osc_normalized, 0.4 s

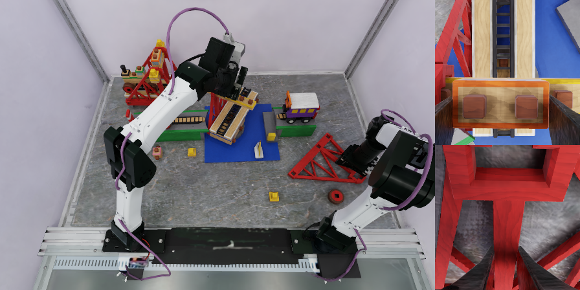R 281 -428 17, 0 0 -100, -70 72 0, 15. L 446 -9 240, 66 -36 -66, -47 -88 1, 63. Camera -110 4 850, 49 3 -87, 1 -100 -3

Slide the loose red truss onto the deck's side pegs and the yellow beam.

[0.011, -0.005, 0.002, -0.003, -0.004, 0.001, 0.96, 0.000, 0.000, 0.000, 0.000, 0.000, 0.000, -0.16]
